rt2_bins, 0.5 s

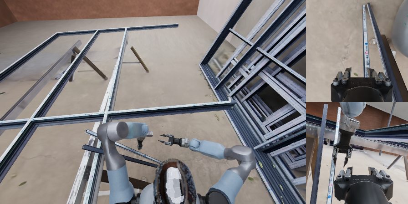R 491 20 651, 26 96 -6, 94 -24 22, 47. L 446 210 578, 1 19 -98, -99 -12 -3, 47. Camera -65 56 1669, 70 2 -71, 0 -100 -2

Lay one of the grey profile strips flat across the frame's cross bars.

0 121 146 121 130 130 129 141 119 121 115 130 130 127 141
